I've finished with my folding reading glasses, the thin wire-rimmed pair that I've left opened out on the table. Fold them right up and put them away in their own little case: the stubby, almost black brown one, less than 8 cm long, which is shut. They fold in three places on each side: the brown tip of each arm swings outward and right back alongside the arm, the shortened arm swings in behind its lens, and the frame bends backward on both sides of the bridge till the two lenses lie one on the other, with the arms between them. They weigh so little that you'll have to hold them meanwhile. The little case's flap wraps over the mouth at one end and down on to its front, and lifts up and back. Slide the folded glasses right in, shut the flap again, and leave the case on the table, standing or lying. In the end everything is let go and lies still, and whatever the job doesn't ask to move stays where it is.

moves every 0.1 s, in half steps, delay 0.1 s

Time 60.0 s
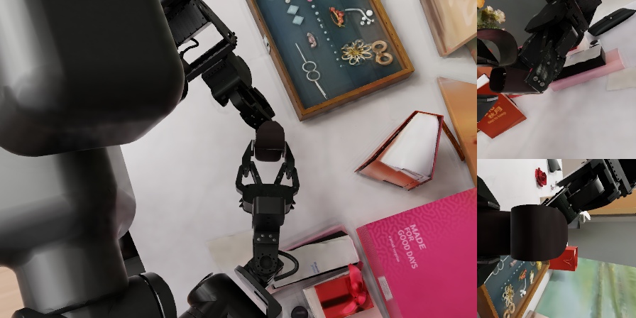C579 R511756308505521598600500495049e447713202 L511746314562555444503570572030e433682412

hold
L500478521
L502456540
L507456536
L507462517497496503500
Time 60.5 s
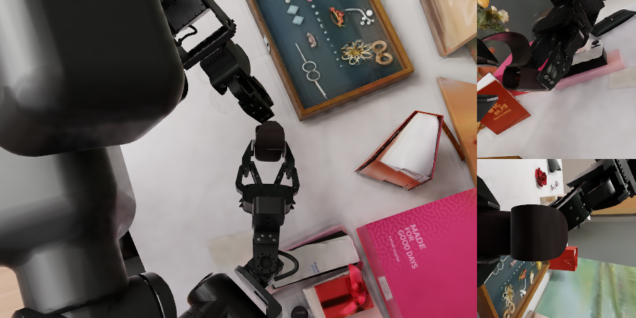C579 R511756308505521598600500495049e447713202 L511742318562556445502569572030e430678414

L501464509494492513500
L504470508492486518500
L506478502488482524500
R500498500500498500490 L504484499486480525507
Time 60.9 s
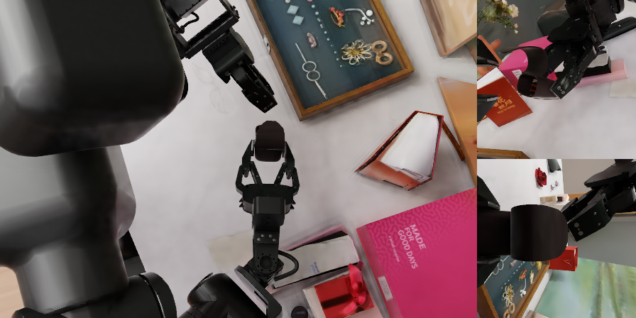C579 R511756308505521598600500495049e447713202 L511737321559560447488572568030e429674415

R500498500500494500490 L505484497486480525507
R502500501498492499490 L501486496487480527507
R503502499498492499490 L504484495488482525500
R503500499498492499490 L504482493486482525505
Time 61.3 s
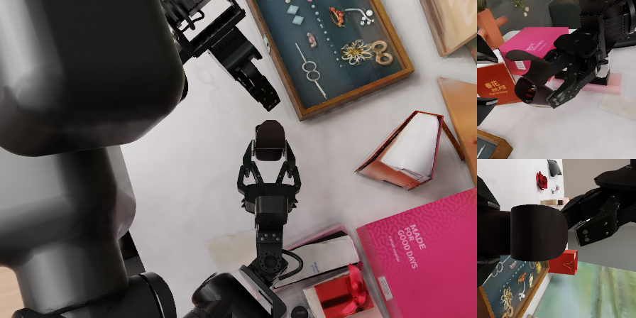C579 R511755308501521598600500499049e449713202 L511736320554567449462573557038e431675415

R503500499498492499490 L504484495486480525500
R503500499500492500490 L504484495486480525505
R501500498500492500490 L502484492487480527500
R503500499498492499490 L502484492487480527505e509518492
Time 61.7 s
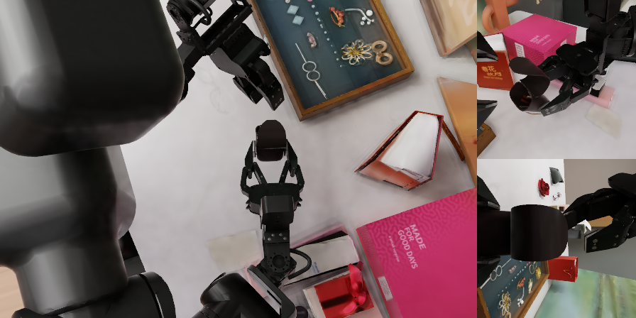C579 R511755308496522598600499504049e452714202 L511734320547573450440568543043e433676415

R502500501498492499490 L503482490486482525500e507520492
R502500501498492499490 L501486492485480527505
R501500498500492500490 L501486492485480527500
R503500499500492500490 L501486490485480527505
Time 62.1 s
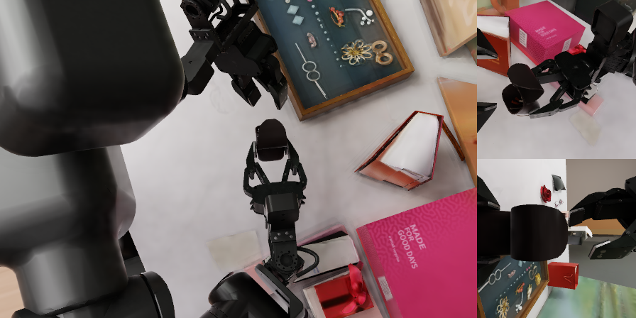C579 R511755308491522597600499510049e455714202 L511732318538577449422557526048e435679413

R503500499498492499490 L502486492487480527500
R503500499498492499490 L502486492488480525505
R503500499498492499490 L502486492486480525500
R503500499498492499490 L501488492485480527500
